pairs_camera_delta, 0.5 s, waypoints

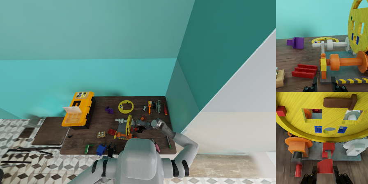R -10 395 1100, -70 40 59, 10 -77 64, 31. L -246 512 1027, 13 -77 63, 99 9 -10, 27. Camera 1192, -1 -64 -77

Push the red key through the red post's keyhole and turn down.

R: position x=-7 y=+0 z=+1 rotation rx=-0.1 ry=+0.2 rz=-0.1 grip=-31 | L: position x=+0 y=+0 z=+0 rotation rx=+0.1 ry=+0.0 rz=+0.1 grip=+1
